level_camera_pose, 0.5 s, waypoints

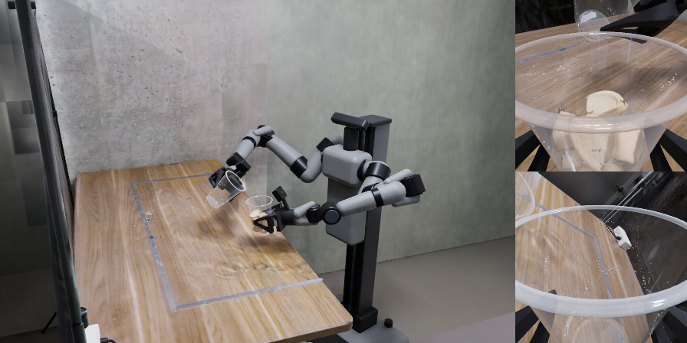R -124 654 1571, -12 17 -98, -71 -70 -4, 75. L 12 725 1512, -89 21 41, 41 -4 91, 76. Base. Camera 827, 0 34 94, 100 0 0
R469664643488517402429430496075 L503681628411521541541496591076 B500500500

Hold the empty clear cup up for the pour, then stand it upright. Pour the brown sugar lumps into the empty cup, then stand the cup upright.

R467672646494516402409458498073 L502685626410514541541498591073
